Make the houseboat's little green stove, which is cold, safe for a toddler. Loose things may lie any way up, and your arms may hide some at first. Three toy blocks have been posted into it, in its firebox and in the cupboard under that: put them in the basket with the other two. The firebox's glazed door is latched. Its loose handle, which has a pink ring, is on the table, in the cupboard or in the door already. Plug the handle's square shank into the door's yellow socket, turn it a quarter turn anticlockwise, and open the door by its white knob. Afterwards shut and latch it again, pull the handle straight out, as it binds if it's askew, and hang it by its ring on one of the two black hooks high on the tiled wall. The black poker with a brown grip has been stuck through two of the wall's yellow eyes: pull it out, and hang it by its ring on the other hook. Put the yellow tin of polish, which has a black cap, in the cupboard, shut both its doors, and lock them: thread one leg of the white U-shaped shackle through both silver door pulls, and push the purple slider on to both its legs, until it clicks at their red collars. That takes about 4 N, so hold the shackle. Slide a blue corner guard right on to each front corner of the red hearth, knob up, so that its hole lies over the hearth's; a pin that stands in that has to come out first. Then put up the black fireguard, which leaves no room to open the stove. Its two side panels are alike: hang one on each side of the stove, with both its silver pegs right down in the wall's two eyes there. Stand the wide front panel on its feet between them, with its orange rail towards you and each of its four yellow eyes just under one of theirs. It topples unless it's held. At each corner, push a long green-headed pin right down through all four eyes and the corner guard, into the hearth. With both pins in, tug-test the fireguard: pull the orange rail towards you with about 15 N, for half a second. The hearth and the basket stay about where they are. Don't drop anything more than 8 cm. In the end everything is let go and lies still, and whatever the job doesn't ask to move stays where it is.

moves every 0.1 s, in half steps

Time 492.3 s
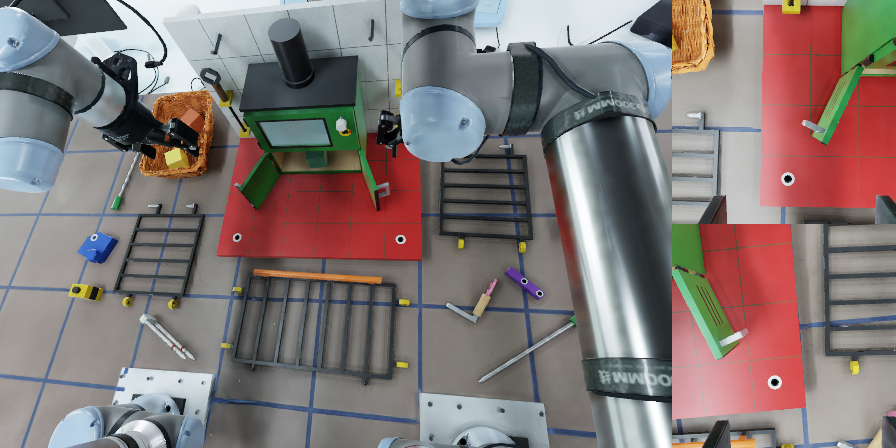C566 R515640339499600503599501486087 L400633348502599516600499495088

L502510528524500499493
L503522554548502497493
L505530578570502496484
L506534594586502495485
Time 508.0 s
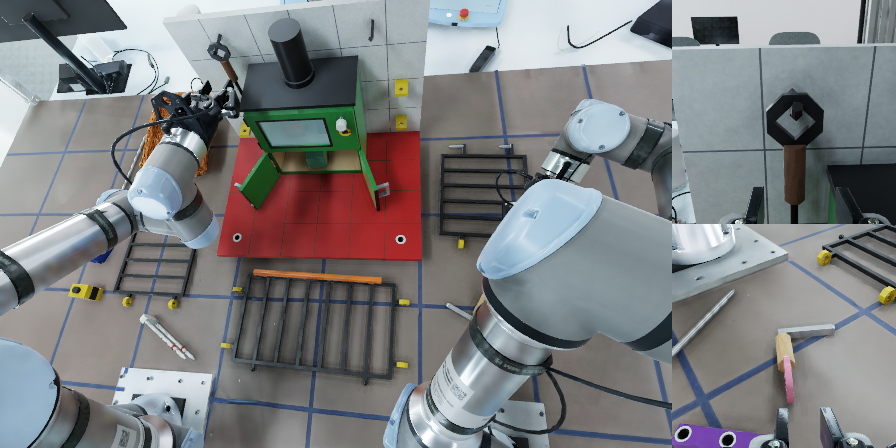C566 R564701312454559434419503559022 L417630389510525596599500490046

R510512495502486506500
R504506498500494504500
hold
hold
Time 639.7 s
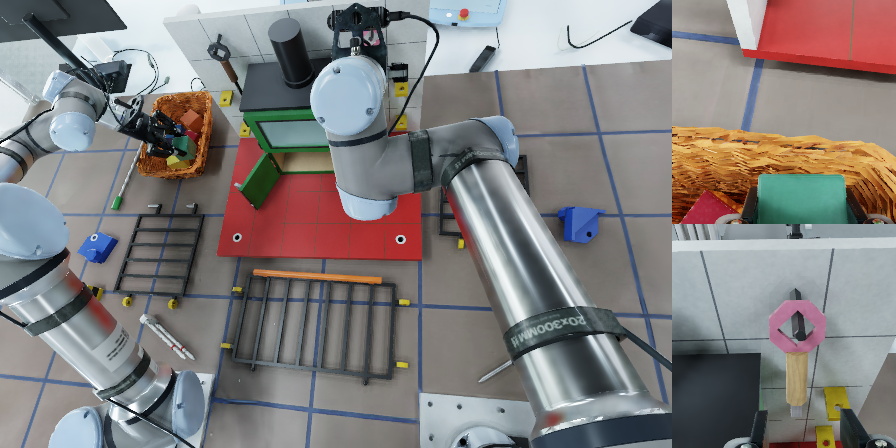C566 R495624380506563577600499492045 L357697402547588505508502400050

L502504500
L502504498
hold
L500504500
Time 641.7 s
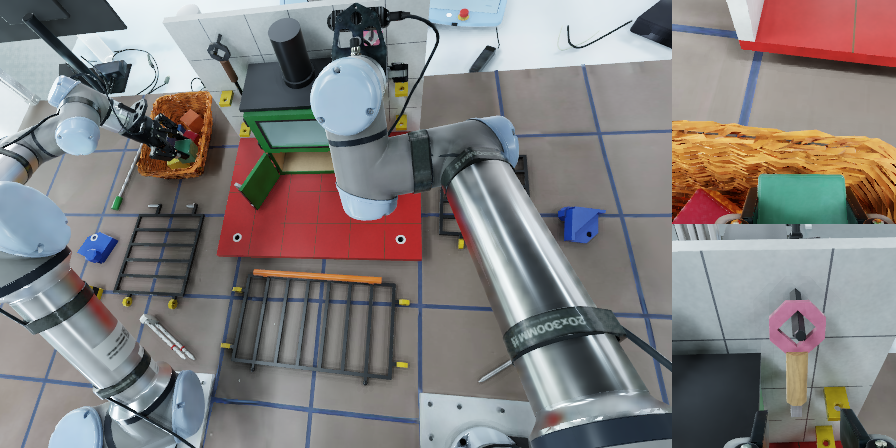C566 R495624380506563577600499492045 L357700402547588505508502400050

L500506500
L500506500
L500506500
L500504500
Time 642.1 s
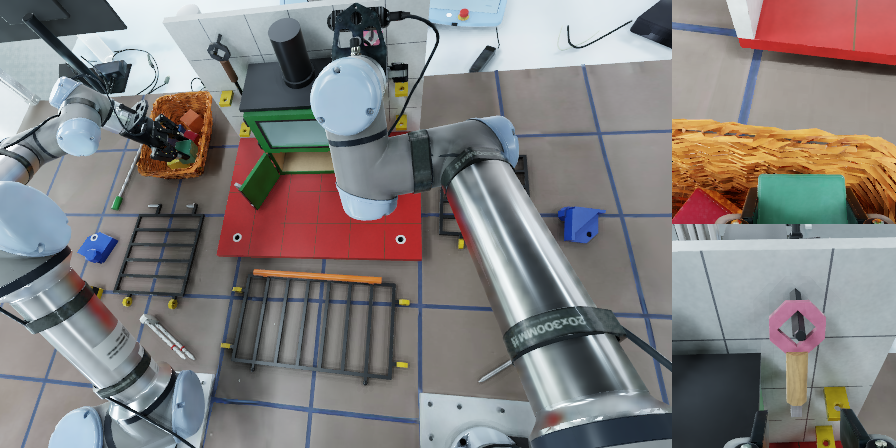C566 R495624380506563577600499492045 L357701402547588505508502400050

L500506500
L500506500
L500506500
L500506500
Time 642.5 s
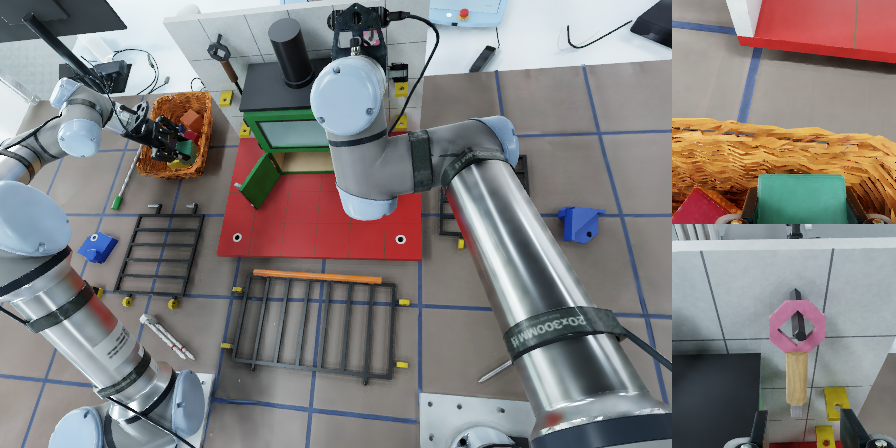C566 R495624380506563577600499492045 L357702402547588505508502400050

L500506500
L500504500
L500506500
L500506500
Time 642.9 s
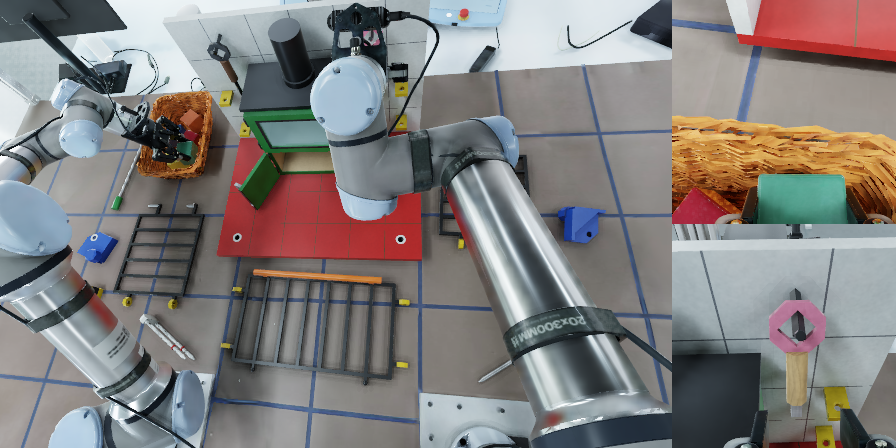C566 R495624380506563577600499492045 L357703402547588505508502400050

L500506500
L500506500
L500506500
L500506500
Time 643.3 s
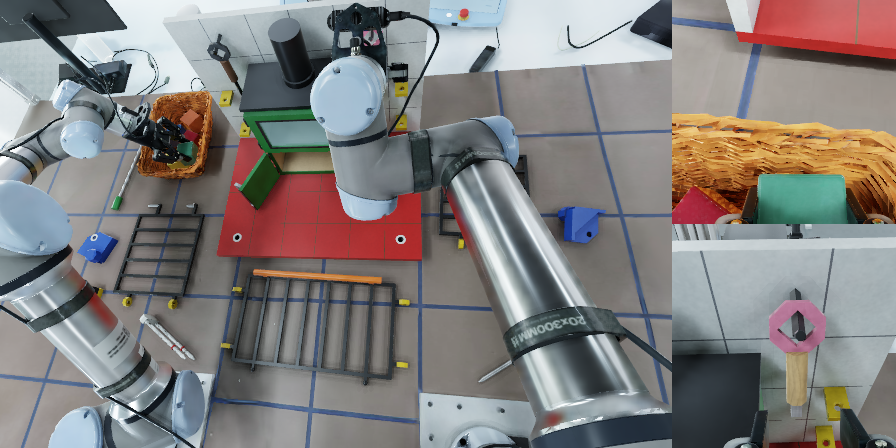C566 R495624380506563577600499492045 L357703402547588505508502400050

L502506500
L502506500
L500500500
L500500500
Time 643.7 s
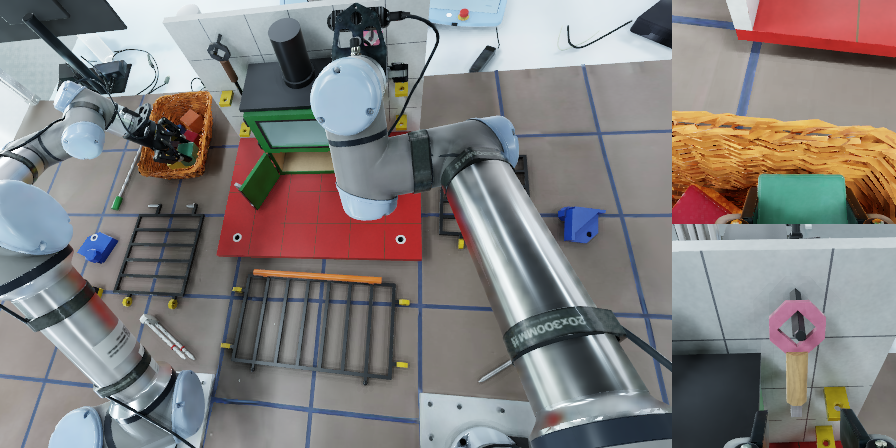C566 R495624380506563577600499492045 L357704402547588505508502400050

hold
hold
L500498500500500500514
L500498500500500500509
L500498500500500500509
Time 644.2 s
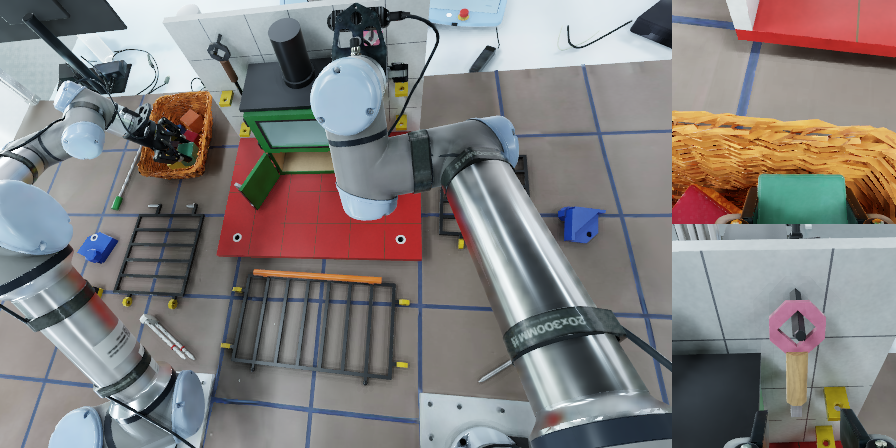C566 R495624380506563577600499492045 L357704402547588505508502400052

L500498500500500500509
L496480500
L494462500
L486428499
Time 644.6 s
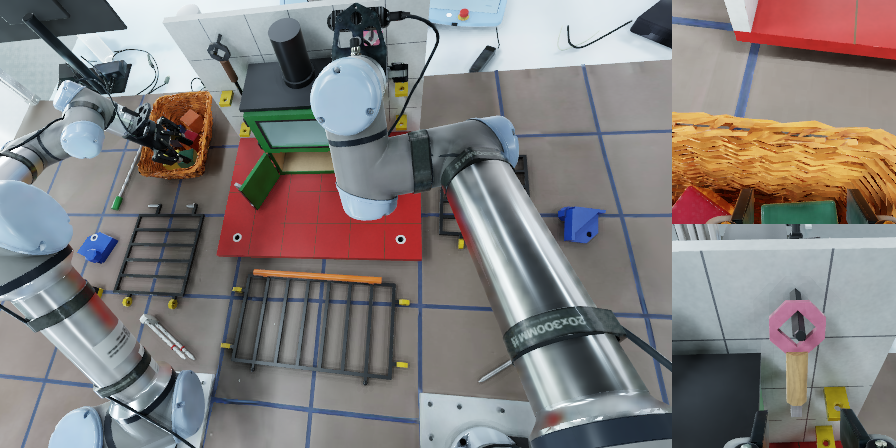C566 R495624380506563577600499492045 L357703401547588505508501400059

L480398499
L476376500
L472362498
L478388499
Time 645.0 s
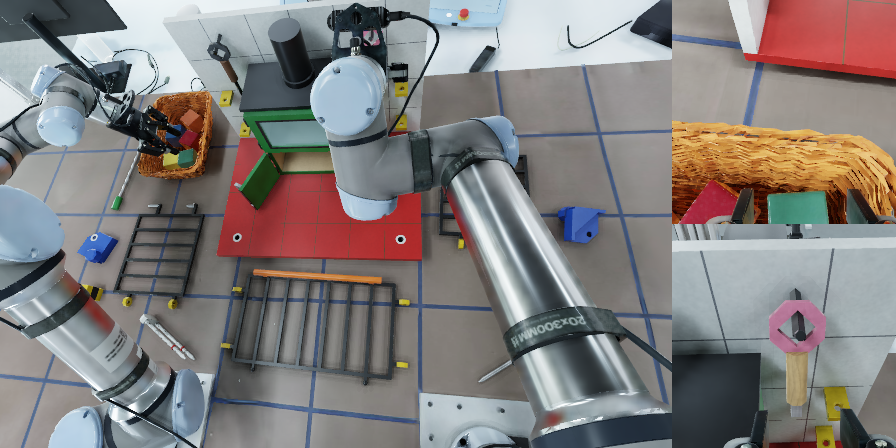C566 R495624380506563577600499492045 L354690401547588505508501400059

L484420499
L490452501
L494474500
L496486500
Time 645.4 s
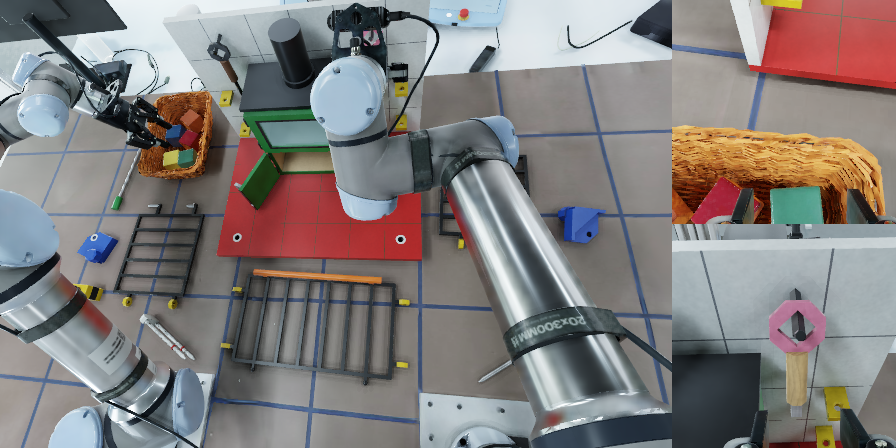C566 R495624380506563577600499492045 L353683401547588505508501400059

L496490500
L498494502
L498496502
hold
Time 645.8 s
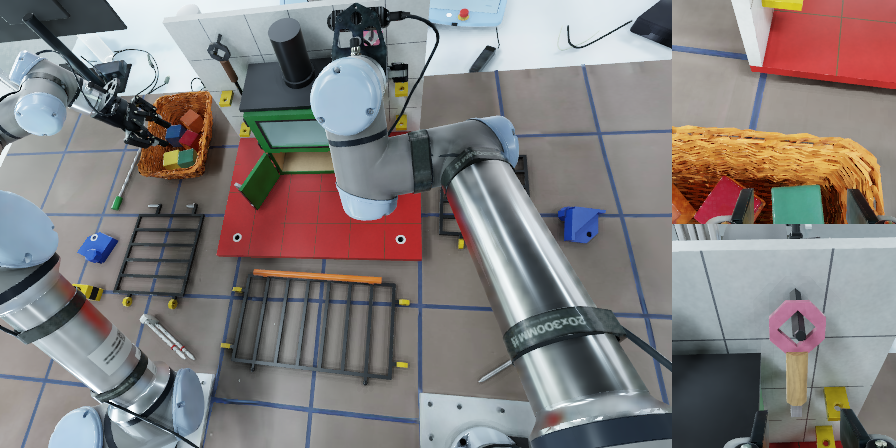C566 R495624380506563577600499492045 L353682401547588505508502400059

hold
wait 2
L476508471500502496500
L452514443499504490500
L418522401499506484500
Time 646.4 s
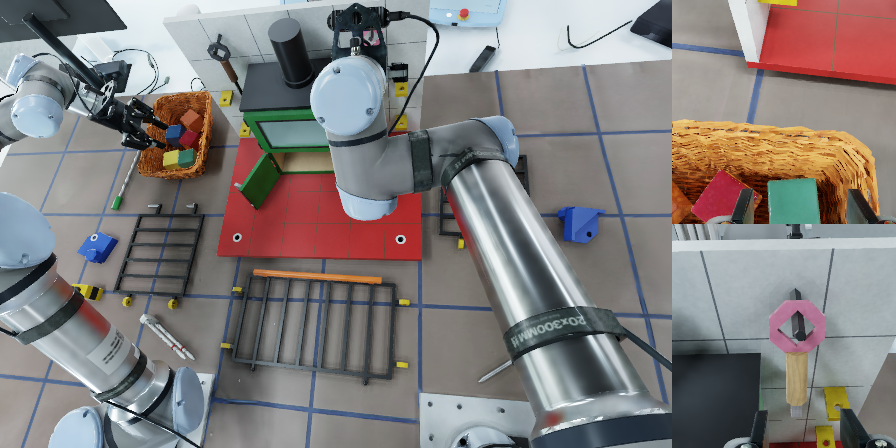C566 R495624380506563577600499492045 L350682399548587505508502400059

L392528371499506478500
L374532348499508476500
L364534336498508472500
L359534330498508472500
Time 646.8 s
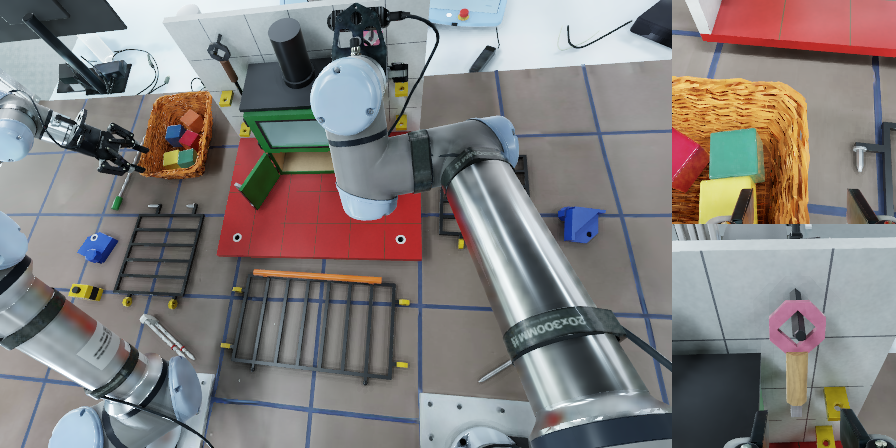C566 R495624380506563577600499492045 L335686382556583503504500400059

L357534327500508472500
L357534327500508470500
L357534325500508470500
L357534325500508470500
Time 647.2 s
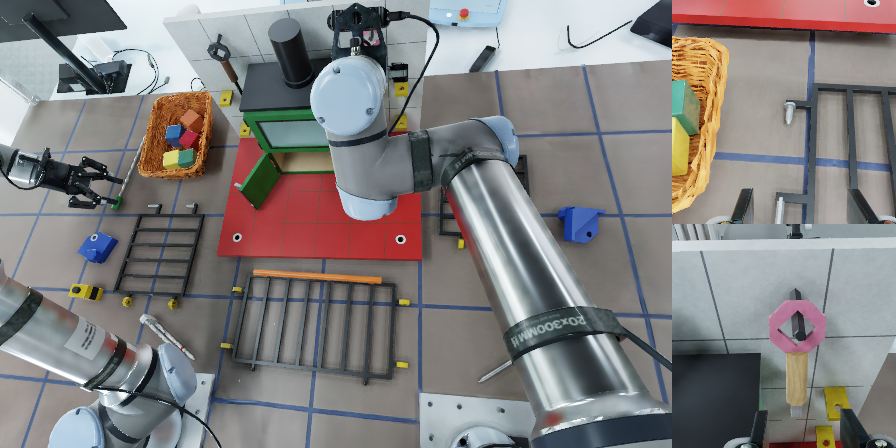C566 R495624380506563577600499492045 L317690361566575501501500400059

L357534325498510472500
L357536325498510470500
L357538325498510470500
L355538325498510470500
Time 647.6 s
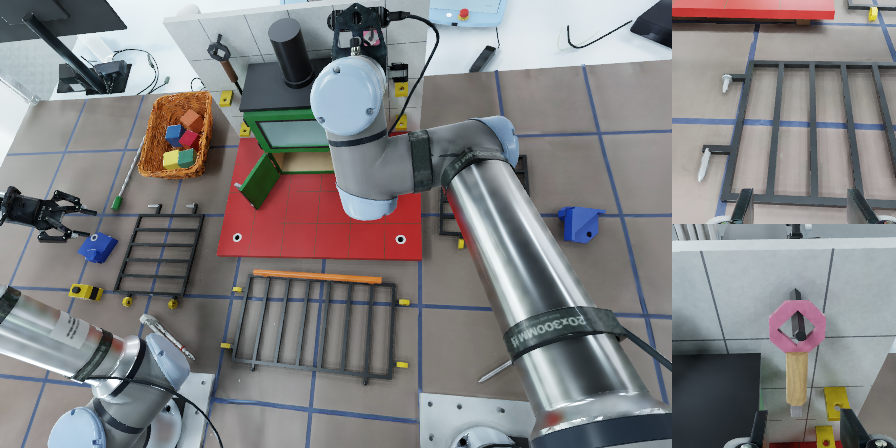C566 R495624380506563577600499492045 L299694341574567497497499400059

L355536325500508470500
L355536325500508470500
L355536325500508470500
L366534338500508474500
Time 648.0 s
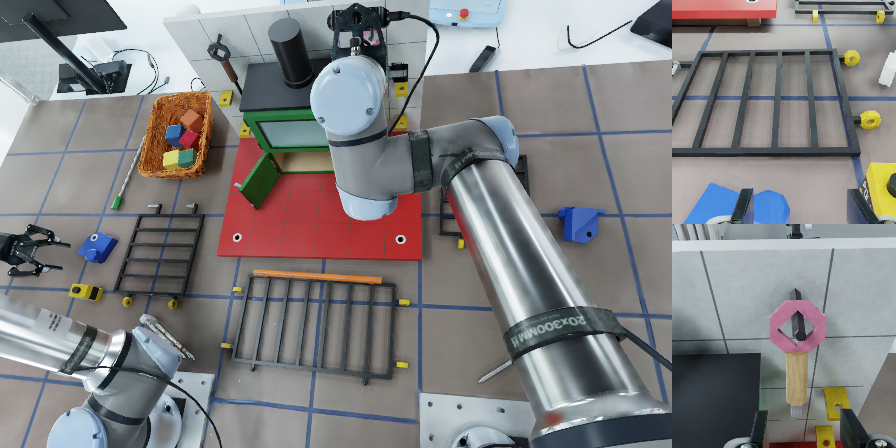C566 R495624380506563577600499492045 L281698320581558494493500400059

L376530351499508476500
L411522391499506482500
L443516429499504488500
L469510460500502492500
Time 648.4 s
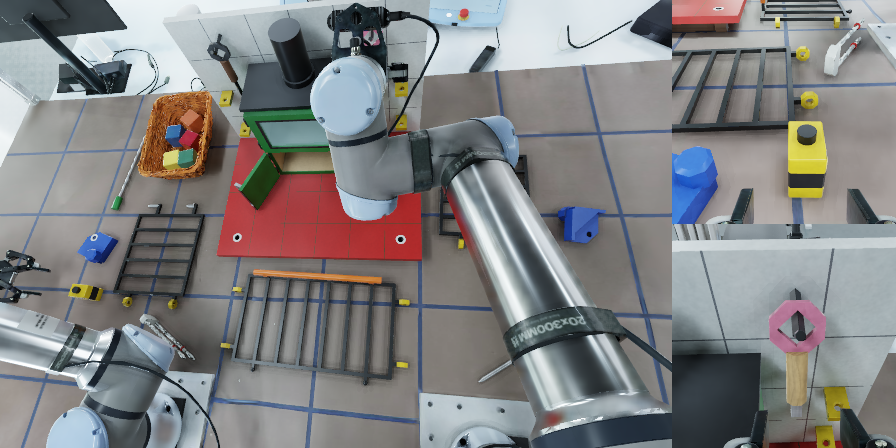C566 R495624380506563577600499492045 L269701305585552492491500400059

L487506481
L493504490
L498504496
hold
